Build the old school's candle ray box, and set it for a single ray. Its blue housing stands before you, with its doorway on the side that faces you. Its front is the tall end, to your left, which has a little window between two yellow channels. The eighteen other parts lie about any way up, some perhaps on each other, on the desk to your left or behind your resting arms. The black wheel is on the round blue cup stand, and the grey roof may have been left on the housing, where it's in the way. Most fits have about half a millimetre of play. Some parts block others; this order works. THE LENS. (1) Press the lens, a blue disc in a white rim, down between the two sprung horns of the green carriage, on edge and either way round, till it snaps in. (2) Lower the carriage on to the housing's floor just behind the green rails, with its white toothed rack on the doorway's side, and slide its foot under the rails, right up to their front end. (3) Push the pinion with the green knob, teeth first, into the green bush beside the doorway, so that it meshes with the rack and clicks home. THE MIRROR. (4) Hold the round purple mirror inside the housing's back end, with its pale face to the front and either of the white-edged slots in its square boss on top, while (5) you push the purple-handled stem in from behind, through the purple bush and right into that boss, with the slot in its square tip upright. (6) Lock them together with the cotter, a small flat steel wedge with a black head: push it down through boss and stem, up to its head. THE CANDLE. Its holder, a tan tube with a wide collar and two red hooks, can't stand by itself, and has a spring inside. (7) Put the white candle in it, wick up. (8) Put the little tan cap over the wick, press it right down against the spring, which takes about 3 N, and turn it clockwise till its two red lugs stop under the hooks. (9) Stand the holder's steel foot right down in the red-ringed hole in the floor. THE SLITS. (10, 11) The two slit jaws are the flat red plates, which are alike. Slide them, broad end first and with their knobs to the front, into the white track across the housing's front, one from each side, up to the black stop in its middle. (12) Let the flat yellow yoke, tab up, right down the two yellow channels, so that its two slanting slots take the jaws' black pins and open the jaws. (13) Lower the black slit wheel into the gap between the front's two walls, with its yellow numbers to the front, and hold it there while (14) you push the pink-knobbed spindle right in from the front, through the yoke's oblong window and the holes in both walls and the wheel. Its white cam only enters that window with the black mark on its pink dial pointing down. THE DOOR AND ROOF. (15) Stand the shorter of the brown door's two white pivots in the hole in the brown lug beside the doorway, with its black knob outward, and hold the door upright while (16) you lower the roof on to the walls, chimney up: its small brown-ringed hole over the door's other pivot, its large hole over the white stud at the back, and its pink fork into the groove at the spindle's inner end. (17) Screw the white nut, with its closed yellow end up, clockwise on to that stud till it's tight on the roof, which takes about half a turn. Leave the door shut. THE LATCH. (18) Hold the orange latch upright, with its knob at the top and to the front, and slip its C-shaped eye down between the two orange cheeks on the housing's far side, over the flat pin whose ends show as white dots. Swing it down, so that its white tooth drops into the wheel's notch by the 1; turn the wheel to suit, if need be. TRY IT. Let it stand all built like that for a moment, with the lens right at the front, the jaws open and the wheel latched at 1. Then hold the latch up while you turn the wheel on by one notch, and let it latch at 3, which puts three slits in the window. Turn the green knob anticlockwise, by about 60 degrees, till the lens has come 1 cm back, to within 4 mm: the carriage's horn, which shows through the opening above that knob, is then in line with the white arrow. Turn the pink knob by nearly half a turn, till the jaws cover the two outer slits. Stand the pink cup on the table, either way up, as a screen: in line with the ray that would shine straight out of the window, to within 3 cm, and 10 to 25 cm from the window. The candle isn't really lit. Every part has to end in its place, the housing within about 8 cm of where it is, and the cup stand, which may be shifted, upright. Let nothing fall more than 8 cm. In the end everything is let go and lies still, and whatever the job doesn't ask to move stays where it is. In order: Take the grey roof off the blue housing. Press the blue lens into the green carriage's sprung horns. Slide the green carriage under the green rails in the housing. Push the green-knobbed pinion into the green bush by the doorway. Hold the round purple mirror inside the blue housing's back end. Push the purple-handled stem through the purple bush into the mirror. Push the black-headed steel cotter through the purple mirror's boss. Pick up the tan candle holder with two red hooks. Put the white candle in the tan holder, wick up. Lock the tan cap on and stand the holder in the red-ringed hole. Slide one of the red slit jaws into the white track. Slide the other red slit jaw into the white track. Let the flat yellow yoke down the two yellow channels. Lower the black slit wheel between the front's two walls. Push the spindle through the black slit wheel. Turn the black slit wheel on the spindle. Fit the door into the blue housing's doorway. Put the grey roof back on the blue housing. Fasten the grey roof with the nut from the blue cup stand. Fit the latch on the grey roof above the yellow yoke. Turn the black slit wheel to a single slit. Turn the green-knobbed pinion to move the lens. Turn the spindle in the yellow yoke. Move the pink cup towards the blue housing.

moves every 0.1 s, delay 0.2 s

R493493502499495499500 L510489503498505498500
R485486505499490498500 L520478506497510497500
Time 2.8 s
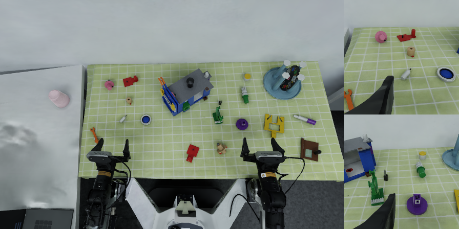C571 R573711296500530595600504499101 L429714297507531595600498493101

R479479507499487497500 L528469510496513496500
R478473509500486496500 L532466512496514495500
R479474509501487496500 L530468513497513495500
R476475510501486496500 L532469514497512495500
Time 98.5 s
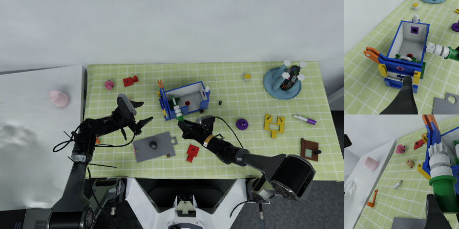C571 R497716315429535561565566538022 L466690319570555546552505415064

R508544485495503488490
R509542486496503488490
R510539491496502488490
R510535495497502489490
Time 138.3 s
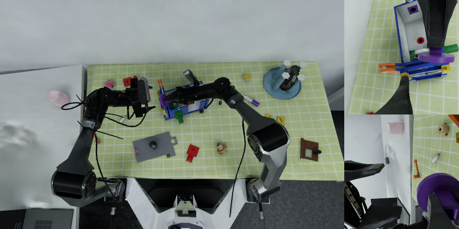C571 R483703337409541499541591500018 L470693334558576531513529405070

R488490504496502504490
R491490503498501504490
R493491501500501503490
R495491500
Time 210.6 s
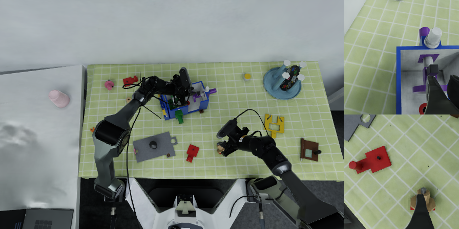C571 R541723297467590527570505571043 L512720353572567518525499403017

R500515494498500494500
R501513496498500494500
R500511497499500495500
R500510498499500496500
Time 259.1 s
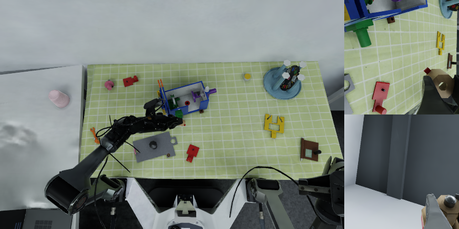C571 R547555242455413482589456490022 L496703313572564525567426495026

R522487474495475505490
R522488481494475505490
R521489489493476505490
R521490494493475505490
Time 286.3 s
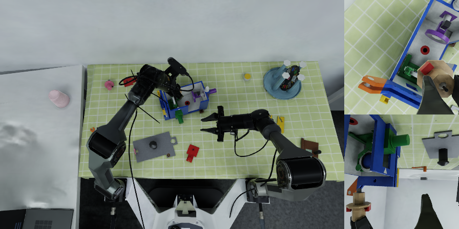C571 R518715311413549508494505400033 L493704348528593523567498426026

L523536510500510504490
L520533508500508504490
L517529507500507503490
L514524506501505502490
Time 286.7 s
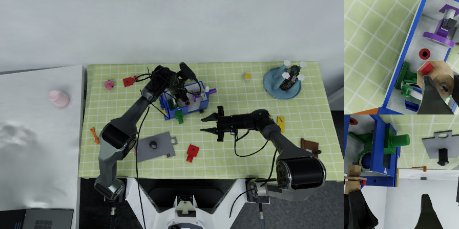C571 R518715311413549508494505400033 L500717349524596516558499419026

L511516505501503501490
L509513505
L508512504
L508512504502501499490
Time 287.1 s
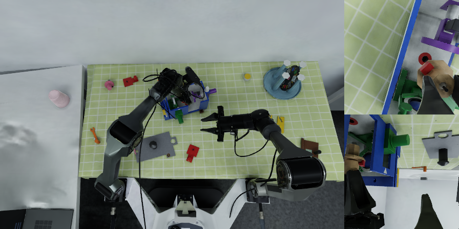C571 R518715311413549508494505400033 L503725350522597513554499416026

L506512503
L505510502
L505510502
L506511502
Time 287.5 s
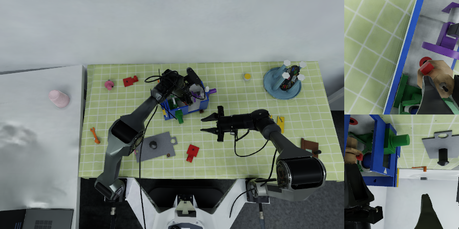C571 R518715311413549508494505400033 L504727350522597514553500415026

L506512501
L506512501
L505509501
L504506501
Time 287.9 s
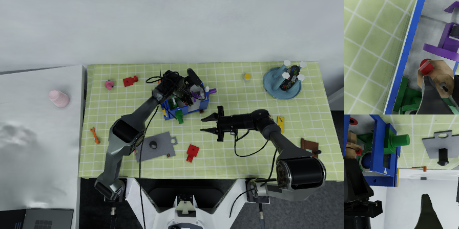C571 R518715311413549508494505400033 L504729351522597514553500415026

L504505501
L504504501
L504504501
L504504501
L503503501
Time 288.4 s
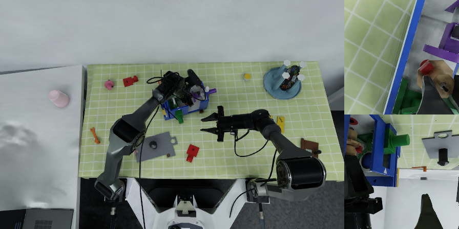C571 R518715311413549508494505400033 L505730351522597514553500415026

L502502500
hold
hold
hold
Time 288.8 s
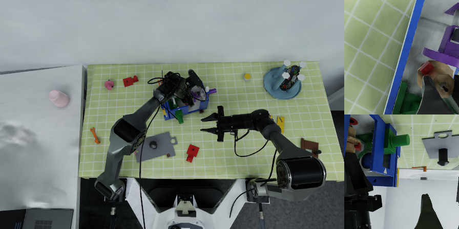C571 R518715311413549508494505400033 L506731351523596514552500415026

hold
L500502500499501501490
L500503500
L500503500498501501490
L501501501
L500500500
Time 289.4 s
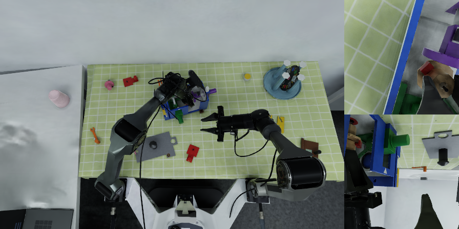C571 R518715311413549508494505400033 L506733351522597513552500415026

L500500500
L499500499499500501490
L499501499
L499502499
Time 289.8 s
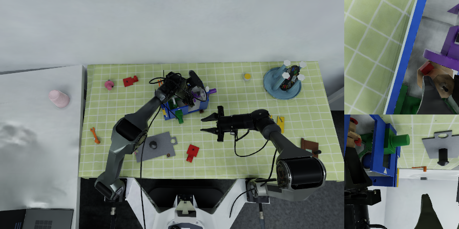C571 R518715311413549508494505400033 L506734351522597512552499415026

L500503499
L500504499
L500506499
L500504499
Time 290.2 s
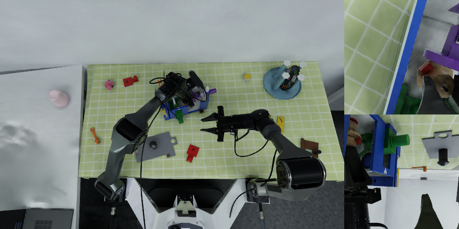C571 R518715311413549508494505400033 L506734351521597512552499415026

L500502499
L500501499
hold
hold
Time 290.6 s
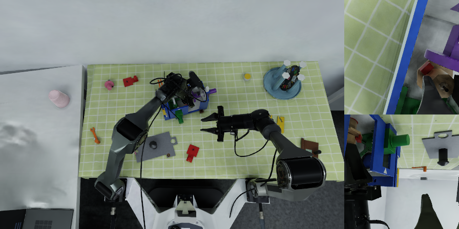C571 R518715311413549508494505400033 L506735351521597512552499415026

L499500500
hold
L500500500500500500514
L500500500500500500510
L500500500500500500505
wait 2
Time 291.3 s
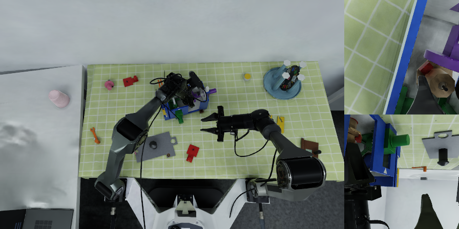C571 R518715311413549508494505400033 L506735351521597512552499415036

hold
L498497500
L497493499
L495488498
L494482497
L492474496
L491469496
L493475499
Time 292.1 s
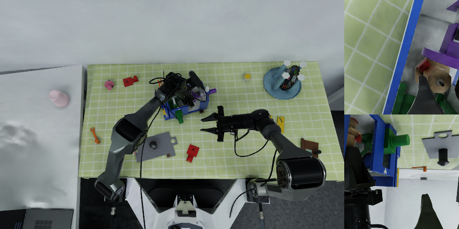C571 R518715311413549508494505400033 L505733350521597512552499414035

L496483501
L496490502
L497493502
L497493502
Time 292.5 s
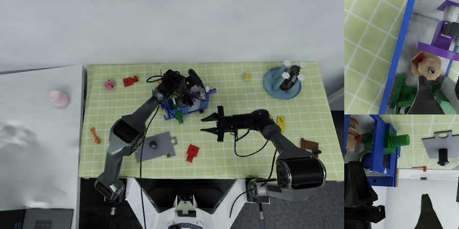C571 R518715311413549508494505400033 L505728349521597511551499414035

L497493502
L498494502
L498495501
L499497500
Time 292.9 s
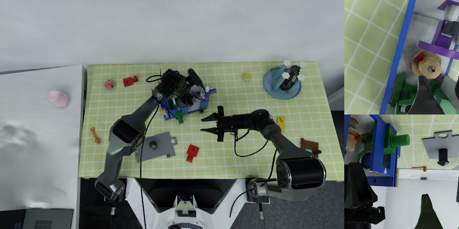C571 R518715311413549508494505400033 L504727349521597511552499414035

hold
hold
hold
hold
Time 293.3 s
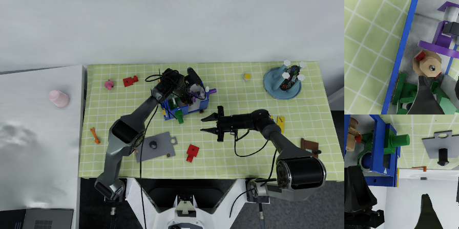C571 R518715311413549508494505400033 L504726349521597512552499414035

L492491509502496499500
L485480517504492497500
L474468526506487495500
L467461531508484494500
L461460530508482494500
L458462529508481494500
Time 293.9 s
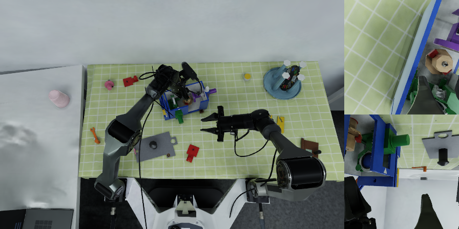C571 R518715311413549508494505400033 L498719355523596518559501419035

L459470524506482495500
L461477521505483496500
L466483518505485496500
L465493516503486497500
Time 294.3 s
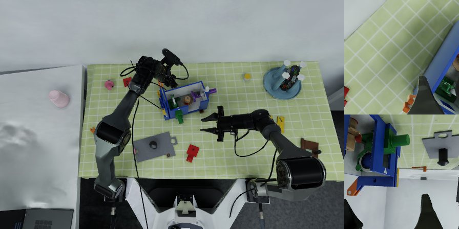C571 R518715311413549508494505400033 L484708364523593530574503433035

L463502514502485497500
L463508513500486498500
L466516514500486497500
L468522516501486497500
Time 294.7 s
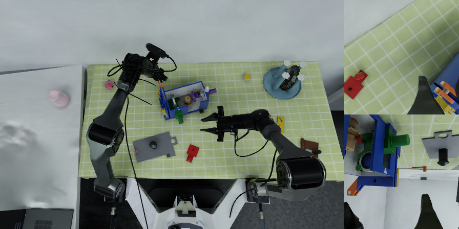C571 R518715311413549508494505400033 L472705369520591536584503446035

L470525517502487497500
L472527517502487497500
L472529517502488497500
L474531516502488497500
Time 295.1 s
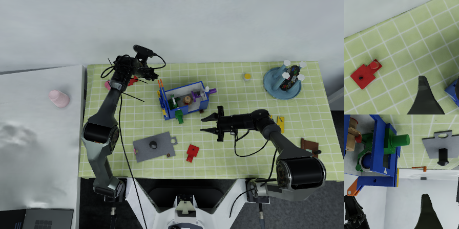C571 R518715311413549508494505400033 L460711373516591538591501459035

L473535515502488497500
L474536514502488497500
L475534513502489497500
L483525510502492498500
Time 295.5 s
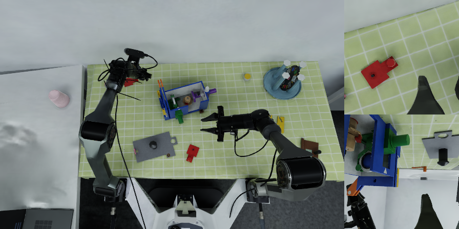C571 R518715311413549508494505400033 L451720378513590542596500471035

L487521508502493498500
L489519506502494498500
L489519505502494498500
L489519505501495499500
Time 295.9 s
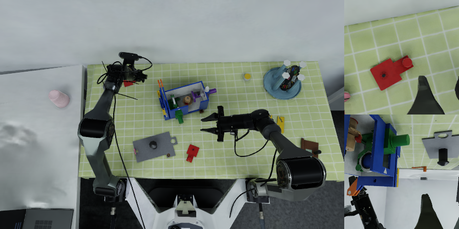C571 R518715311413549508494505400033 L445727380510589545598499480035

L491516504501496499500
L493514504501496499500
L493513503501496499500
L493513503501496499500
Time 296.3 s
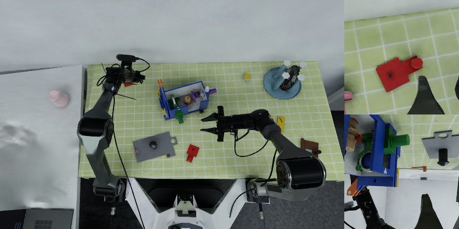C571 R518715311413549508494505400033 L441731381509588546599499484035

L494513503501497499500
L494513503
L496511502
L498509502
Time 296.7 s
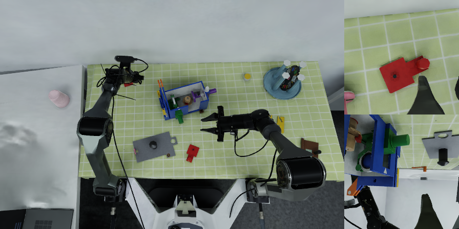C571 R518715311413549508494505400033 L439733382508588547599498487035

L500507501
L501506501
L501506501
L501506501
L501506501
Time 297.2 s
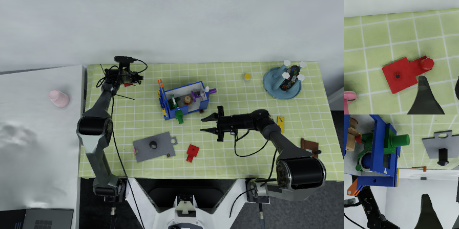C571 R518715311413549508494505400033 L438734382508588547599498488035

L501504500
hold
hold
hold
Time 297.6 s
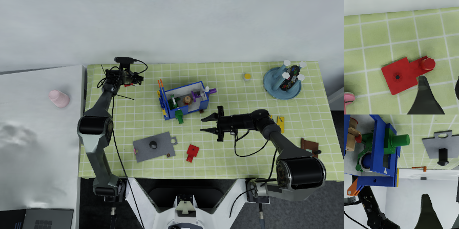C571 R518715311413549508494505400033 L438735382508588547599498488035

hold
L500508506500499500500
L500516510501499501500
L500514510
L500512511501499501500
L500509512502499502500
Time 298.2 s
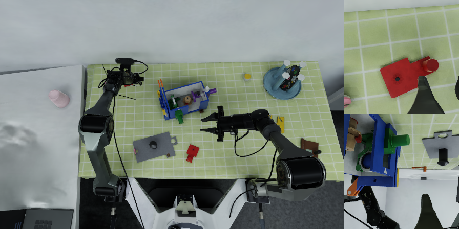C571 R518715311413549508494505400033 L438740383507588547599497489035

L500508513502499502500
L501505511
L501503509
L501502509
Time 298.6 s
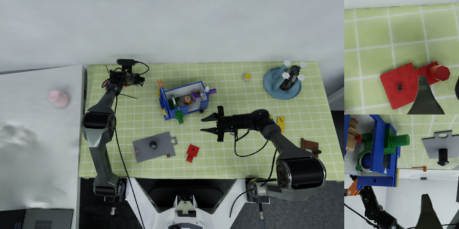C571 R518715311413549508494505400033 L438745385506588547600499491035

L501502509
L502502508
L502502508
L502502508
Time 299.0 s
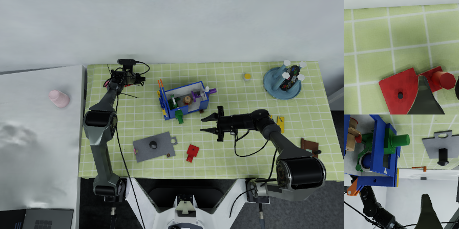C571 R518715311413549508494505400033 L438747387505588547600499491035

L501500506
L501498505
L501496504
L501495504
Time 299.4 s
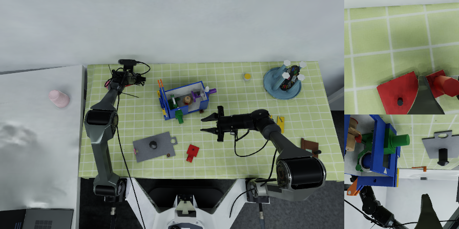C571 R518715311413549508494505400033 L438749388505588547600499491035

L501495504
L501495504
L501496503
L501498502
hold
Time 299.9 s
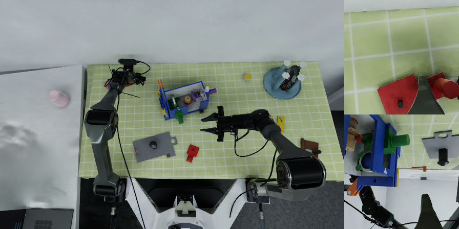C571 R518715311413549508494505400033 L438748389505588548600499491035

hold
hold
hold
L500501498
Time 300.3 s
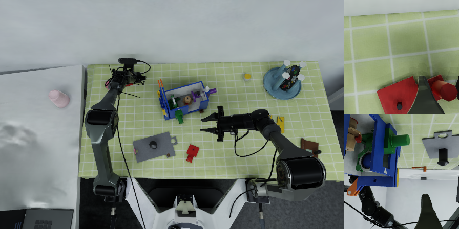C571 R518715311413549508494505400033 L438748389505587548600500490035

L500501497
L500501497
L500501497
L500501497500500500472
L500500497500500500472
L500499498500500500487
L500499499500500500492
L500499499500500500492
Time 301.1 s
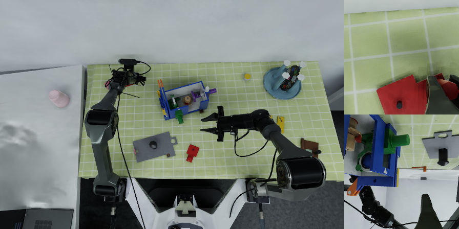C571 R518715311413549508494505400033 L438748389505588548600500490017

L500499500501500500492
hold
hold
hold
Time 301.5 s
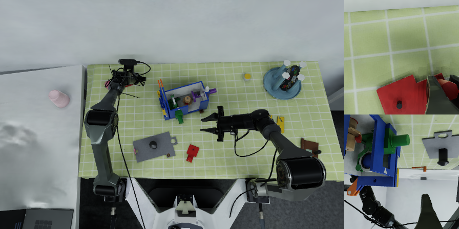C571 R518715311413549508494505400033 L438748388505588548600500490016

hold
L499490500
L499480499
L499471498498497497490
L500465498496495495490
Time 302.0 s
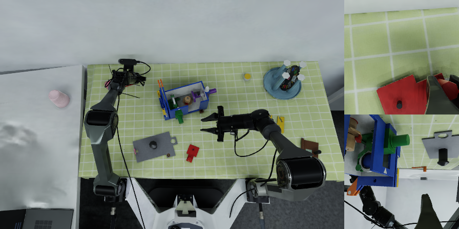C571 R518715311413549508494505400033 L438747388505587549600500490017

L502471498494491490490
L505480497492487485490
L506490495490485482490
L507496495489485481490
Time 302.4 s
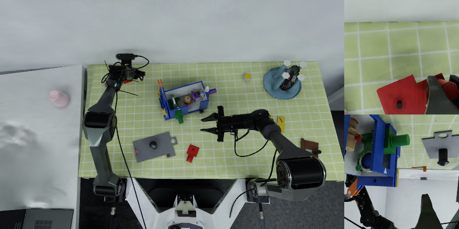C571 R518715311413549508494505400033 L440737388507588547600494496017

L508502495489486481490
L509505495489486481490
L510505495489486480490
L512504495488486480490
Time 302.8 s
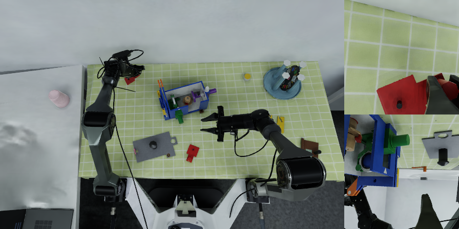C571 R518715311413549508494505400033 L442734388517590540596475514017

L512503496488487480490
L513502495489487480490
L512502495489487480490
L512502496489487480490
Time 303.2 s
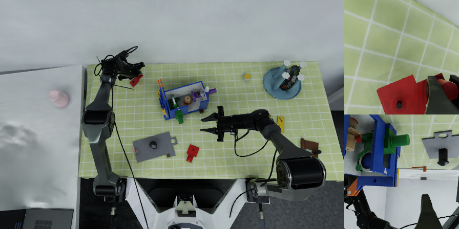C571 R518715311413549508494505400033 L446735386530589534585459532017

L512502496489487480490
L512502496489487480490
L512501496489487479490
L512501496489487479490
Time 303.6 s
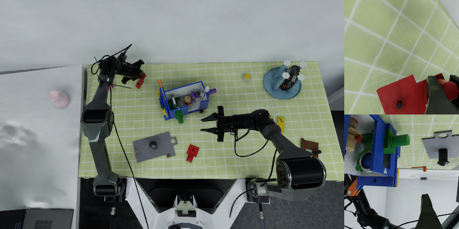C571 R518715311413549508494505400033 L450735385542585530569448550017

L512502495488488479490
L512504494488488479490
L513504494488488479490
L513503494488488479490
